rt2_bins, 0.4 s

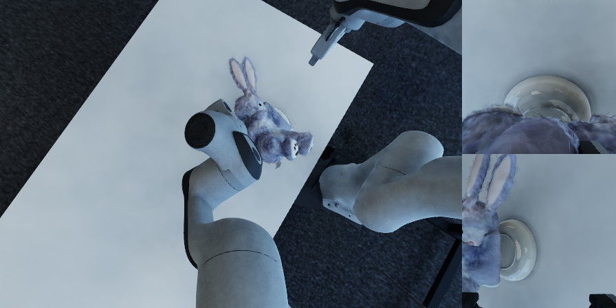R 328 -446 201, -1 53 -85, 0 -85 -53, 76. L 351 -138 155, -18 -34 -92, 93 -36 -5, 44. Camera 283 14 918, 8 -12 -99, -78 -63 1

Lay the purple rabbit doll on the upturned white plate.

0 128 128 128 128 128 128 4 124 117 122 128 129 130 255
